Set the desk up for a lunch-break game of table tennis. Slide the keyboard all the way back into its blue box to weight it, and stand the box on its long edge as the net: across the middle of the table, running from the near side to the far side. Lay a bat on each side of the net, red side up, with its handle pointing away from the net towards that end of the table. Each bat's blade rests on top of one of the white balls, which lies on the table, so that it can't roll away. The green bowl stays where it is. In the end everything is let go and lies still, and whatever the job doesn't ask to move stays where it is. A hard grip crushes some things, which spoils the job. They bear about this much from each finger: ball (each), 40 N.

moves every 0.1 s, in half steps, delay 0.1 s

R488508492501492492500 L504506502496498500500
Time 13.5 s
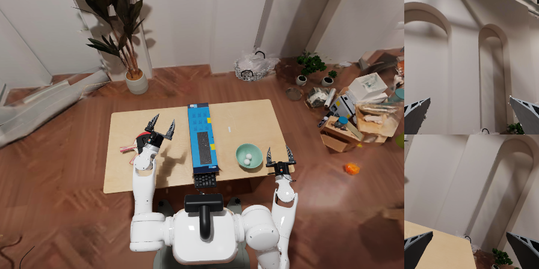C560 R602765385497492600592461500083e577770244 L453735413537471588592502462083e431779281

R476514485502486486500 L508514501488496501500
R469526477501480478500 L516520503481494503500
R461530474503476475500 L521524503479492504500
R461534474501476474500 L523524502479492502500
R460534473501476474500 L523526502478492501500
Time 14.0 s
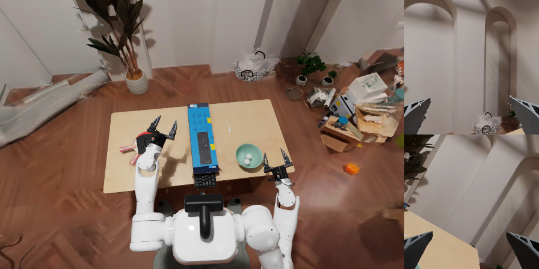C560 R594770379478491597582444514083e579767242 L456740414531487594595498468083e432780281

R458532472503474473500 L523526504477492503500
R458534472503474473500 L523520504477492503500
R460532473501476474500 L523520504477492503500
R460532473501476474500 L524520504479492502500
R458530472503474473495 L524522504479492502500
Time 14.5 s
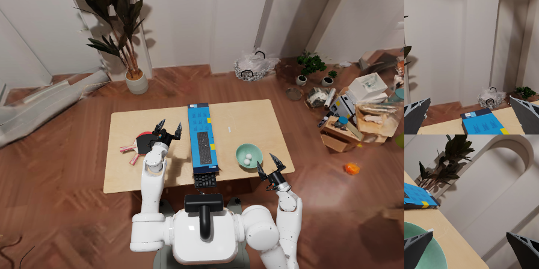C560 R581777371452497588557424529082e584764241 L461750416522512597597494478083e438780285

R458532472503474475495 L524522504477494503500
R460532473501476474500 L523520504477492503500
R460532473502476472500 L522518505479492502500
R458528472503474473500 L526520505479492502500
R458528472503474475500e520488505 L522522505477492503500
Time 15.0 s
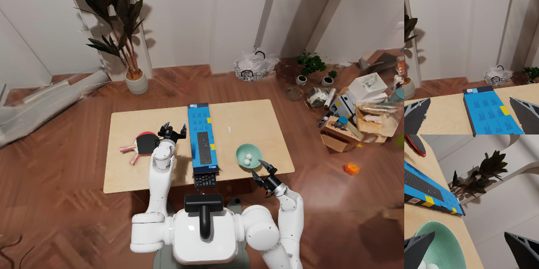C560 R571785365435509576531412537079e587762241 L465756416514532594599494487083e442779292

R460528473503474475500e523486504 L526522505478492501495e435474552
R458530470503474473500 L516524507477492507495
R458526472505474474495 L519526506477494507500
R457524474504474476495e540470505 L516520507479492508500
R456526471503474475500 L517522506478492505500e492472551
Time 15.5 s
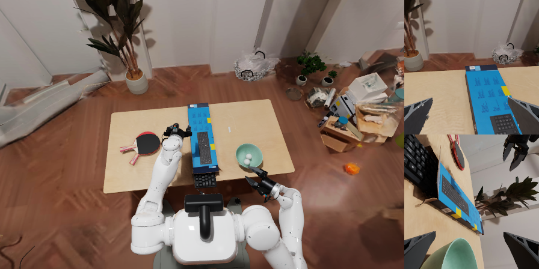C560 R560793357422525558497407537075e593758243 L471764417506554584600493498079e437773305

R455530469502474472500 L519520506479494504500e501472547
R456526471503474475500e533472508 L514518508480492504500
R458524472504474477500e534472513 L516518507483492503500
R462524472504476477500 L520518505484496502500e517482532
R465520475503480479500 L516518503484496502500e508478532
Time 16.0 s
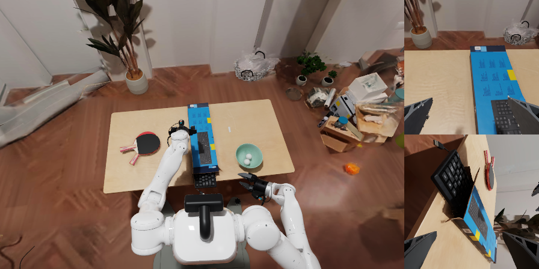C560 R551799351419541543470410531075e600752245 L475770418500567574600495504079e440768314

R468518479502482481500e530472516 L509514504485494504500
R471514482503482484500e541462521 L512512503486494502500
R481512483500488491500 L512506503493498501500e488478523
R483510488499492493500 L507506503494498499500e464470526
R483512488500490489500e530466520 L498508504494496504500
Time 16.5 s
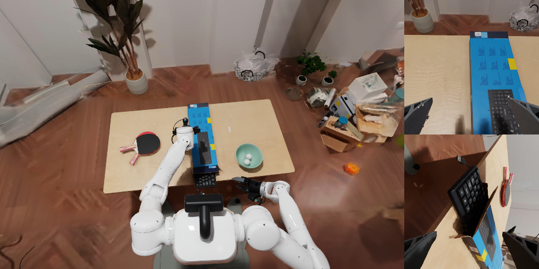C560 R544803347421551533455414525075e607746249 L478773418497576565600496509079e439761322

R484506491501492492500e539456526 L500506504494498504500
R489508486501492494500 L496504505496498505500e459456528
R488510488501492494500 L496504505496496505500e467458525
R487508490501492494500e525466527 L498502504496498505500
R488506492501494494500e532458532 L501502503495498502500
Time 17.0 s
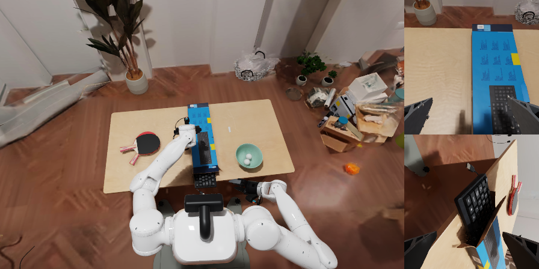C560 R542805345422556529448417520075e612740253 L479775419495579561599499511079e431753327

R489510486499492493500 L499506502495498502500
R493504492 L494502504
Re506492507 L495502502e491488505
Le492492503
hold
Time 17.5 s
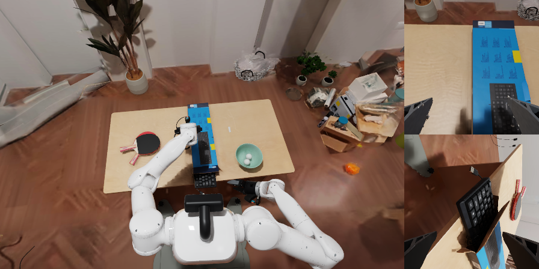C560 R541805344423558527446418519075e614737256 L479775419493580560599500511079e430750329

hold
hold
R492512499504500511494
R483524499506500520494
R481538503507502527495e490534517
R478540505511502534500e485546524
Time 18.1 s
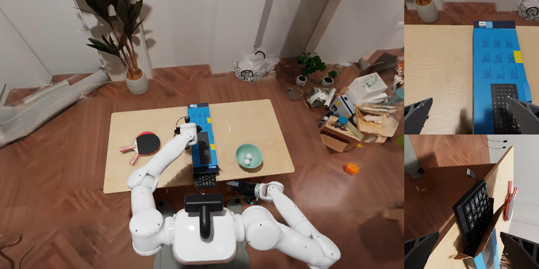C560 R536810344414541530461409513068e611744258 L479775419493580560599500511079e430750329

R478550501511500534500
R477548503511502534500
R478546505510502535500
R477546507510502535500
R460540515509502528491
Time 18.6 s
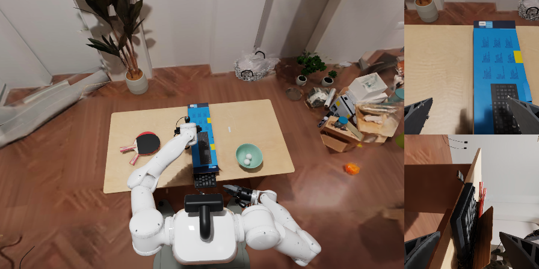C560 R529820344406508533492400503066e601760264 L479775419493580560599500511079e430750329

R445534519508502521491
R438516525504500511491
R438506527499500502495
R450496524
R460496515
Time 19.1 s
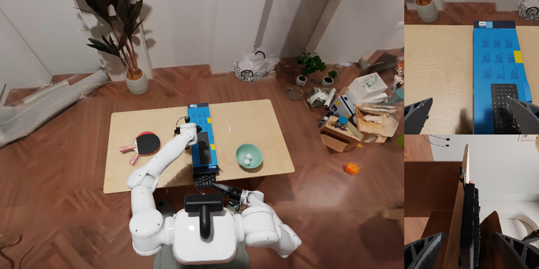C560 R516824349406501534499400501055e592770269 L479775419493580560599500511079e430750329

R481498509502500501460e498502510
R494496504502500501460e505498509
R502500501500500500460
R504500502500500500479
R502500501500500500481
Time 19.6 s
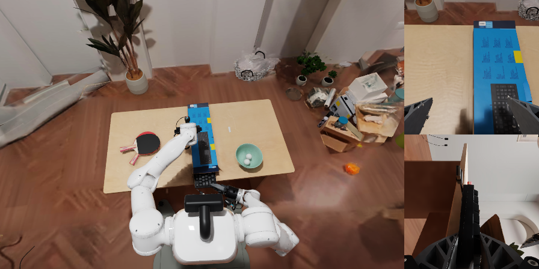C560 R513824350406500534500400501020e591770269 L479775419493580560599500511079e430750329

R502500501500500500481
R502498501500500500481
R502492501501500492490
R499486502503500484490
R496476500504500476490
R494470499505500469490
R492466499505500465490
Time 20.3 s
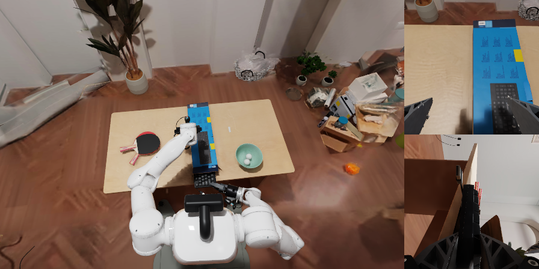C560 R512819350408519534479402499020e596766265 L479775419493580560599500511079e430750329

R490464498506500463490
R486462496506500463490
R485464495506500463490
R482464496506500463490
R479464497506500463490
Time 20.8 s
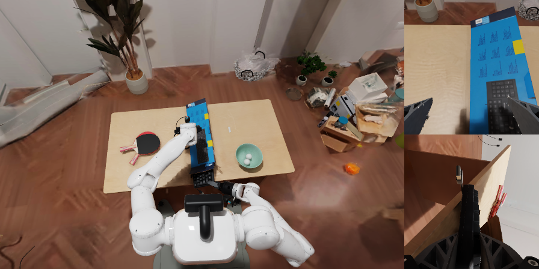C560 R508812350419546535449414496020e599762261 L479775419493580560599500511079e430750329

R477466498506500463490
R474468499506498463490
R470470498507498464490
R469470497507500464490
R466472498506500463490
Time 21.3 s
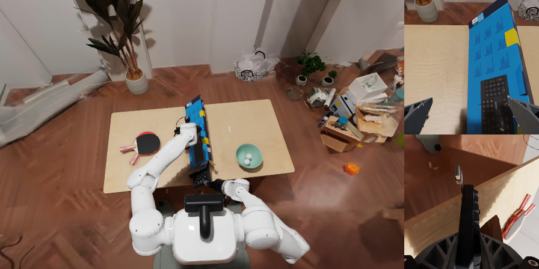C560 R502805349443573538419441493020e592768267 L479775419493580560599500511079e430750329

R463472499505498465490
R461474500507498466490
R459476499507498466490
R456478496507498466490
R458482496505498469490e540394781
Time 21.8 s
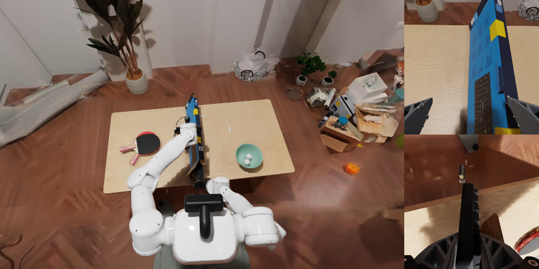C560 R493801347469586540405470491020e580770292 L479775419493580560599500511079e430750329

R472488498505496480490
R505504509508500468490e530298783
R517508516507504466490e476294733
R514506517508502467490e444320672
R511502520509502471490e432362612
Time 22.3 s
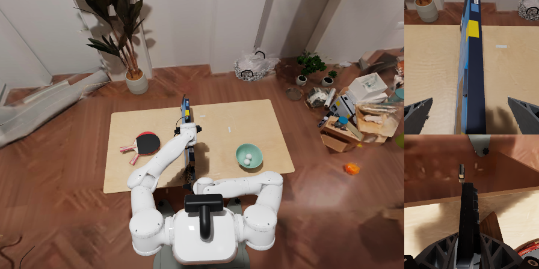C560 R488800346484590541401487490020e575746333 L479775419493580560599500511079e430750329

R500498515507500479490
R489496506505500485490
R485496504505500485490e426430537
R491496505504498491490e450440524
R497496507
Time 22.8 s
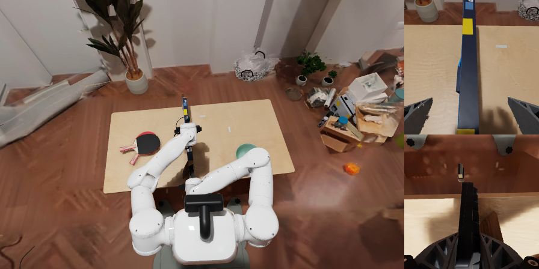C560 R487800347495590543401500489020e562727346 L479775419493580560599500511079e430750329

R498498504
hold
hold
R497498501
R499498502
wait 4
L498520510500500500491
L495540520501500498491
Re483466508 L494560524500498500485
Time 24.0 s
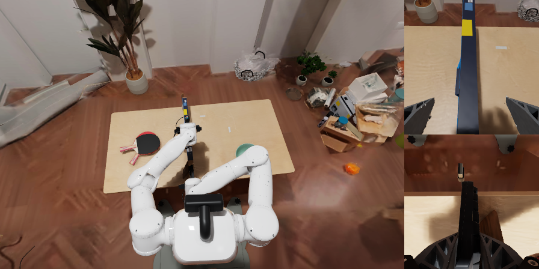C560 R486800347495590543401499489020e561723347 L478780422494579561599499512068e430750329

Re478454510 L492568527501498503489e495494502
L499554517499500502495e494492504
L489542524499500502492
Re478458505 L493544534500500500492
Re473446507 L497542527499500502495
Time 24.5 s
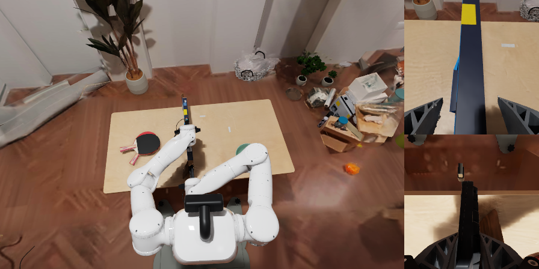C560 R486800347494590543401499489020e559719348 L476793429493579561599500512053e430749329

R502498505 L503530519
L502514510500500500460
Re486476502 L504504502500500500460
Re486476502 L506500501501500498463
L504500500501500498471
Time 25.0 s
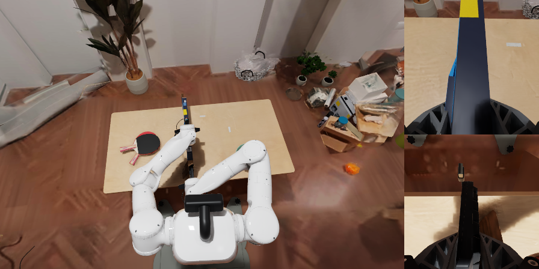C560 R486800347495590543401500489020e556713348 L476796431493579561599500512030e432749330

L504500500500502500471
L504500500500502500471
R499498522
R496498544
R493494560e503474499
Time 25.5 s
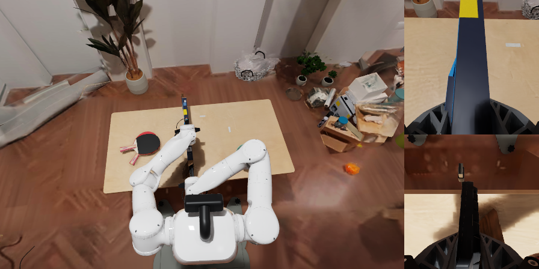C560 R486800353495590543401500489020e557710348 L476796432493579561599500512030e432749330

R492494562e500470500
R494494561
R496498553
R496500549
R495500546
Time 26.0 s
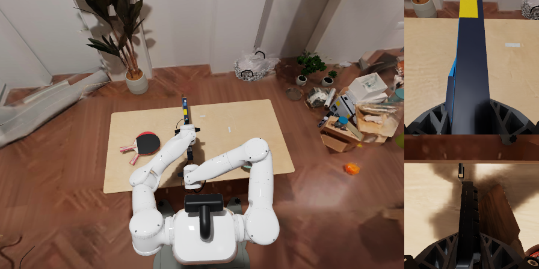C560 R484800365495590543401500488020e558708348 L476796432493579561599500512030e432749330

R497500527500502500516
R499500508500502500516
R499500497500500500512
hold
hold
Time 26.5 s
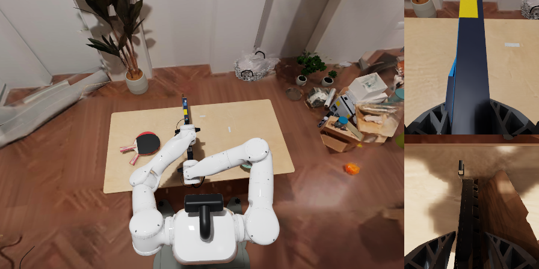C560 R484799369495590544401500489034e558708348 L476796431493579561599500512030e432749330

hold
hold
R502504490506500501500
R503506484513500501500
R504510471517498501500
R505512465522498501500e460492502
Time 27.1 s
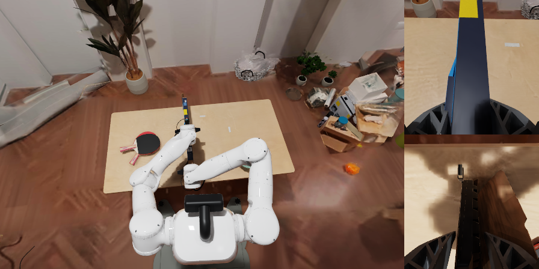C560 R484800367494585552401499490034e555708348 L476796431493579561599500512030e432749330

R506514463520496500500e453488501
R505510474515496500500
R504506486507498499466
R502504495501500498466
R500500500500500500481
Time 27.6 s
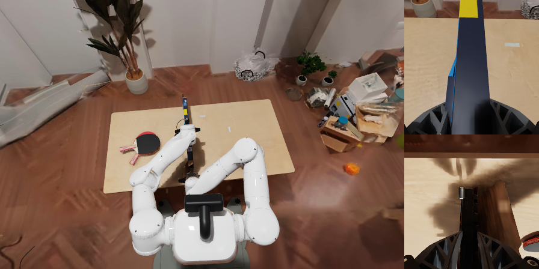C560 R485802361493579561401500488000e548707348 L476796431493579561599500512030e432749330

hold
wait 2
R499504522506500501500
R495508541513500501500
R497510545513500501500
R497508540511500500500
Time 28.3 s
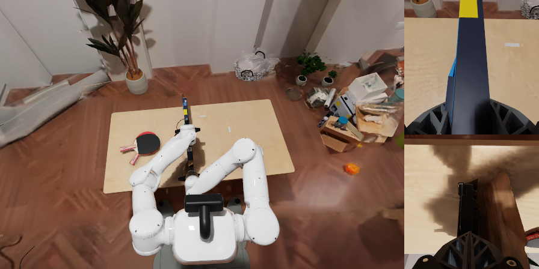C560 R484803367492575566401500488000e547707348 L476796431493579561599500512030e432749330

R500508535509502500500e485496500
R499506522e487496499
R501500522506500501500
R499500522506500501500
R499502522506502501500
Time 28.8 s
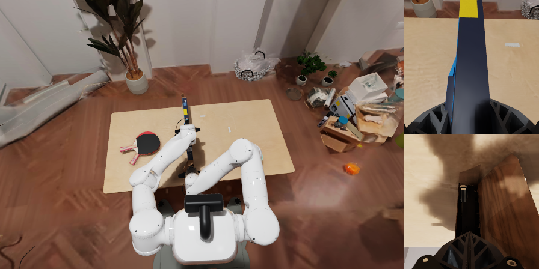C560 R483804373492571570401500488000e545708348 L476796431493579561599500512030e432749330

R497502521
R498504519504500500500
R501502522506500501500
R502500521
R502498516
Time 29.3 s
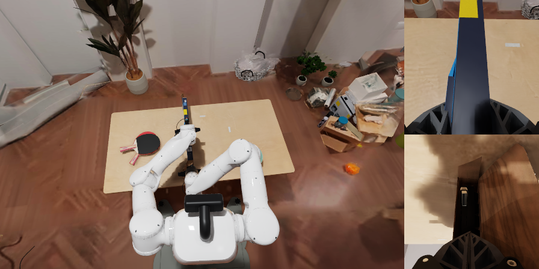C560 R483805375491569572401500487000e544708348 L476796432493579561599500512030e432749330

R501496512
R500496509
R501498507
R500498504
hold
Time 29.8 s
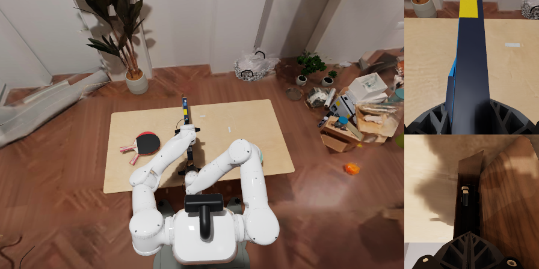C560 R483805377491568572401500488000e544707348 L476796431493579561599500512030e432749330

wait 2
R505492474
R511484446
R527482435492494499514
R542480445486490496507
R538484464488492497500
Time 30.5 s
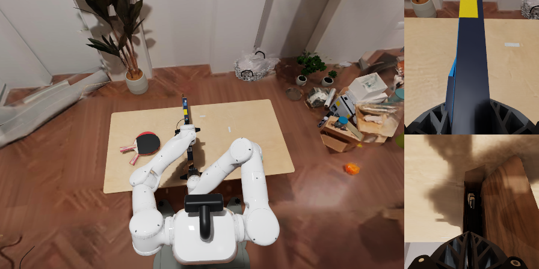C560 R489800368490571570401500486008e549703348 L477796431493579561599500512030e432749330

R542488488485488495504
R558488507478486495507
R561486514482490496500
R560488514482490496508 L513492499
R564490513478488495508 L529486500
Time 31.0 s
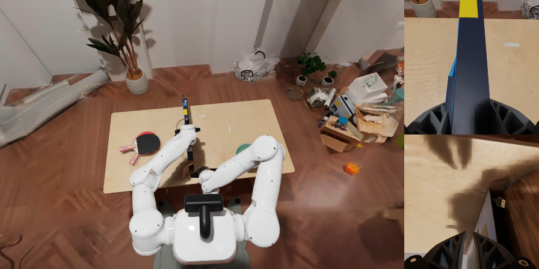C560 R503797369485583554404501473016e572694342 L478796431493579561599500512030e434749331

R561488514480492495500 L536482503
R561488514481500498508e578486458 L541486505
R565488516480506500507e574494457 L548490506
R554490516484508502500 L546492505
R544492513489520504500 L524498506
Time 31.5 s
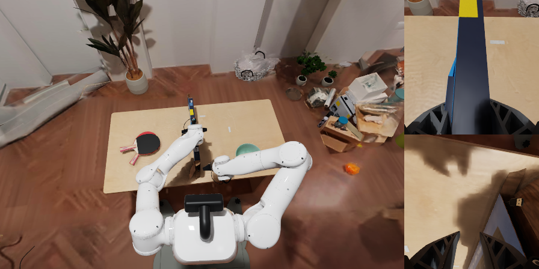C560 R519794374487590541403497476025e589690333 L490796431494579561599499511030e440749333

R544496509490532507500 L506508507
R540496509492534507505 L499506506502498501527
R533496508492534507505 L498500504500498500527
R532496506494534508505 L498472490500500500521
R532498506494536508500e526522485 L500444480
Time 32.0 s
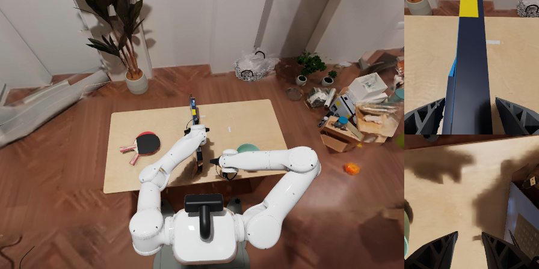C560 R528793376493592538401490505030e596691329 L490795430493579561599500511055e441748333

R529500504492532507500e523522488 L485436474
R523500504493528506500 L472442470500502500500
R519500502496522505500 L470456473
R517500501496520505505 L455482478497506501500
R522502501493524506505 L437504474497510501500
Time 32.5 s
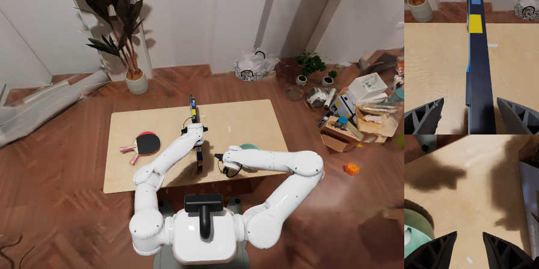C560 R536792378498594535407486534034e600694326 L484783422497580560600499506055e431748330

R521500503495522506500 L427512476497506501500
R522500501496522505500 L433514474495506502500e426484475
R522500501496524505500 L430514475497508503500e422474474
R519500502496522505500 L426510480498506504500
R519502502493522506500 L432512476497508503500
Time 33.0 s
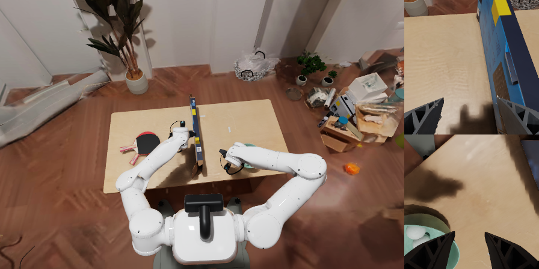C560 R542791380501595532417483553035e603696323 L468786415501582557600500498055e414745323

R521502503493524506500e513518491 L430514475497508503500
R521500503496524505500e513518491 L429514477497506503500e439472464
R518500499495522506506 L430514475497506501500e439466464
R520500500495524506506 L426512475497508503500
R521502503496524505500 L429512477496506505500
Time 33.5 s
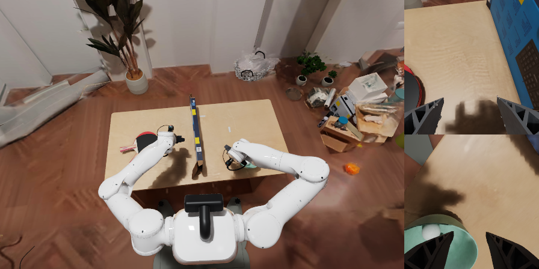C560 R548791382503596528433481571041e605698321 L452789409505584554599501490055e400740313

R521502503493522506500 L432514476497506503500
R523500504493524506500 L430514475497508501500
R521500503496522505500 L433512479497506503500e461460465
R519500502495524506500 L434512477495506502500e465456467
R523500502495528506500 L429510477497506503500
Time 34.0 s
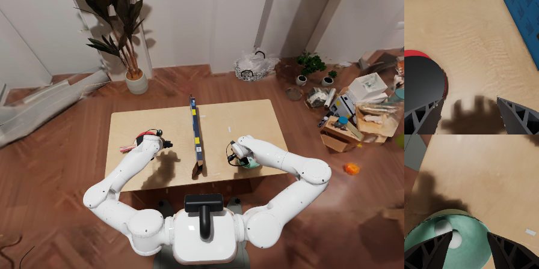C560 R555790383504597523452482586041e607700320 L438793403510586551598500482055e391733303

R519500502496520505500 L438510481498504504500
R519502502495522506506 L442514478497504503495
R524500504492530507506 L434516472495506502495
R517500501496520505500 L443512481e482468477
R518500504496520505500e507516494 L445512482497504503500e484468477
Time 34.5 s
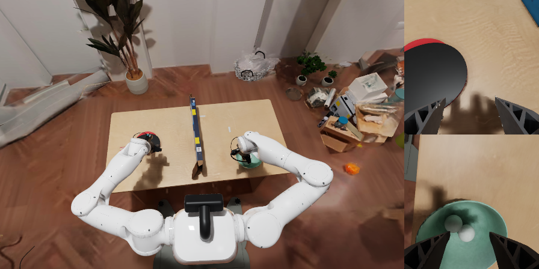C560 R560790385504598519470483594046e608701318 L426796398511587548597500477050e386728296

R523502502492530507500 L437510478497508503500
R526500505494532508500 L421512475497506503500
R524500504495526506500 L428512474497506503500
R521500503496522505505 L434512477497504503500
R516500503496520505505 L439510479497504503500
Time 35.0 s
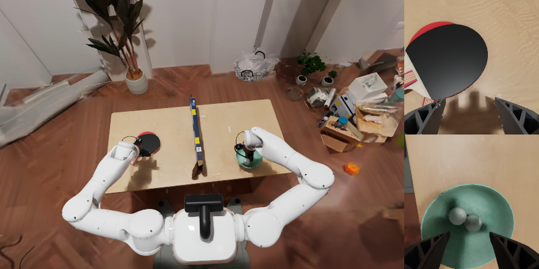C560 R567789386503599514496486599048e609703317 L412799392515588544595500469050e383722290

R511502500496516505500 L440510482497504501500
R509502500497512503500 L444508484497504501500
R503502497497506503500 L446508483497504503500
R497502497 L452508485499504502500
R495504496 L454506486499502502500
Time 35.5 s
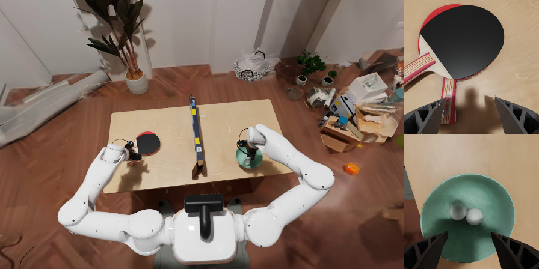C560 R570789387502599512506488599050e610704317 L400801387517589541593500463050e381720286

R495504496 L458506486497502501500
R495502498 L473502492
R495502498 L475502493499500502500
R496502498 L476502494
L476502494499500502500
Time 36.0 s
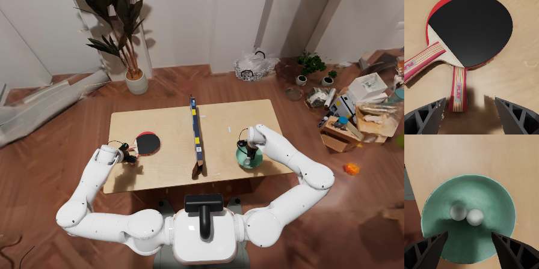C560 R569789387502599511506489599050e610704317 L394802385518590540592499461050e381719285

L479502493
L478502495499502502500
L478502495
L482500496
L483502494
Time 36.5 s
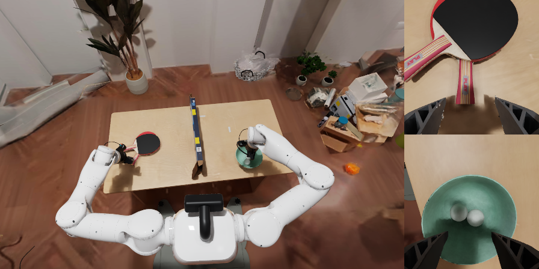C560 R569789387502599511506489599050e610704317 L391803384518590539591499459050e381718284

L485502495
L490500498
L492500499
L492500499
L494500499
L494500499
L494500499
L496500498
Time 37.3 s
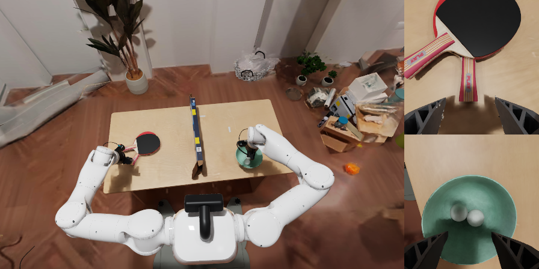C560 R569789387502599511506489599050e610704317 L389803383517591539592500460050e381719285

hold
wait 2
R501504498502510501500 L506518511
R501508498501520503500 L510538522
R502512496501528503500 L517556530
R503512497501532503500 L516562533
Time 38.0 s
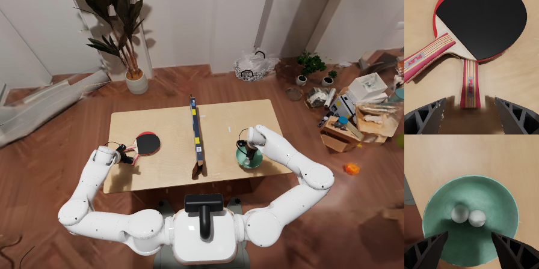C560 R569791386502599512522488597050e610706317 L391811388517590539592500460050e382722289

R502508496501520503500 L512544521
R503508499501522503500 L508542512
R503512499500532504500 L506550516
R505516498500534504500 L508556510
R505516498501536503500 L506550505
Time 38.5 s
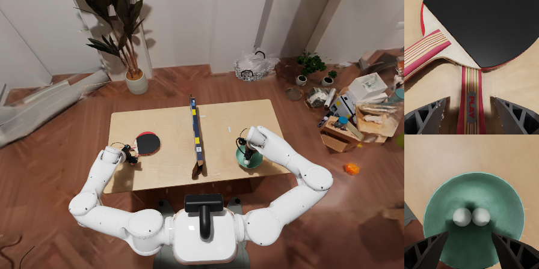C560 R569794386501599511545490589050e610706317 L393822392518590539592500460050e385727295

R510514498502536501500e479436517 L515530496500492500500
R516512498500536500500 L531512490498484499500
R515512496500536500500 L546500486498480499500
R508512497502536501500e492486507 L549498485500478500500
R508514497501534503500 L561502481499476497500
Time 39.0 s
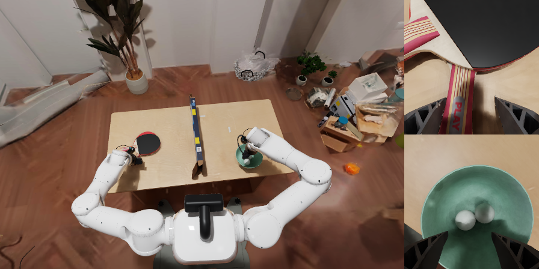C560 R570797385502599512573491568050e607699319 L398825390510590542597501475051e386730294

R506514496499534502500 L567506482497474497500
R506516496499536502500 L568506485499476497500
R503514497501534503500e493490506 L574506487497478497500
R503514497502534505500e490480507 L577508491498480495500
R510512498501534503500 L575508494498482495500
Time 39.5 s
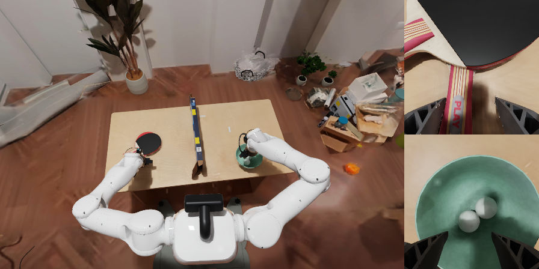C560 R570802384501599512593495537050e606699320 L411824388496590543600502504051e387734293

R511514496499534502500 L568508495498484495500
R508514497501534503500 L564506498498486495500e517536510
R507516494501536503500 L537476497500500496500e503512497
R505516494499536502500e496498505 L519450497500514496500
R505520494499532502500e495502506 L485432504501522498500
